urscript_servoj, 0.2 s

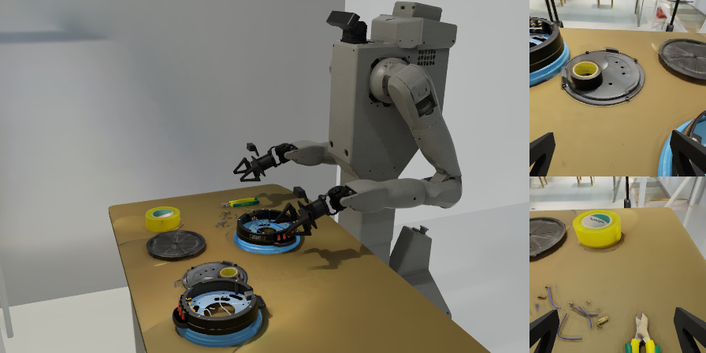R joints 30 -3 -3 127 -5 -27 0, 450 -248 144, 94 0 -35, -1 -100 -2, 89. L joints -30 3 3 -125 4 26 0, 453 240 132, 93 -1 -36, 0 -100 2, 89. Camera 1059 1696 882, -33 -88 -34, -94 35 0
servoj([0.5307, -0.0560, -0.0563, 2.2089, -0.0915, -0.4652, 0.0071]) # right
rq_move(3) # right
servoj([-0.5225, 0.0440, 0.0463, -2.1819, 0.0754, 0.4538, 0.0065]) # left
rq_move(3) # left

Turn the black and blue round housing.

servoj([0.5336, -0.0582, -0.0531, 2.2129, -0.0911, -0.4672, 0.0101]) # right
servoj([-0.5199, 0.0479, 0.0434, -2.1826, 0.0753, 0.4565, 0.0110]) # left
